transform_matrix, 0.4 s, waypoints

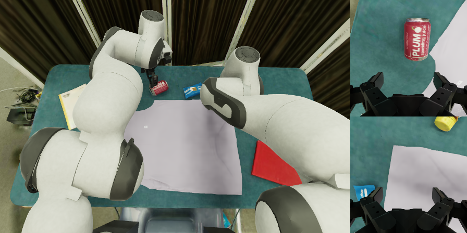R 630 -182 113, 6 1 -100, -96 -28 -6, 85. L 715 155 121, -8 17 -98, -85 -53 -3, 85. Camera 231 -1 868, 38 2 -93, 7 -100 1
right matrix: 0.278 -0.959 0.057 0.630 -0.960 -0.278 0.012 -0.182 0.005 -0.058 -0.998 0.113; gripper: 0.085
left matrix: 0.524 -0.848 -0.075 0.715 -0.831 -0.529 0.171 0.155 -0.185 -0.027 -0.982 0.121; gripper: 0.085

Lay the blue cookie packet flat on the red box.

right matrix: 0.342 -0.940 0.012 0.681 -0.940 -0.342 0.011 -0.129 -0.006 -0.015 -1.000 0.100
left matrix: 0.513 -0.853 -0.099 0.716 -0.837 -0.522 0.165 0.154 -0.192 -0.001 -0.981 0.114
